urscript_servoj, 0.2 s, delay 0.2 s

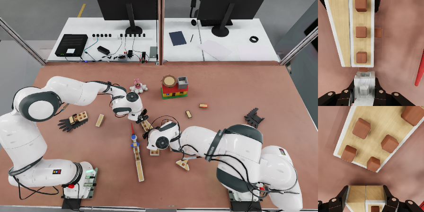R joints 84 40 -22 -114 -53 175 -89, 297 82 19, 43 25 -87, -51 86 0, 64. L joints 2 37 -42 -125 49 145 73, 401 164 19, 2 0 -100, -51 86 0, 32. Camera 1 -1 1046, 44 1 -90, 1 -100 -1
servoj([1.4661, 0.7007, -0.3910, -1.9896, -0.9290, 3.0552, -1.5454]) # right
rq_move(72) # right
servoj([0.0434, 0.6495, -0.7335, -2.1900, 0.8623, 2.5354, 1.2683]) # left
rq_move(163) # left

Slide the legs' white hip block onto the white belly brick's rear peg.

servoj([1.4810, 0.7338, -0.4017, -1.9682, -0.9190, 3.0622, -1.5386]) # right
rq_move(185) # right
servoj([0.0411, 0.6507, -0.7333, -2.1860, 0.8623, 2.5354, 1.2683]) # left
rq_move(254) # left
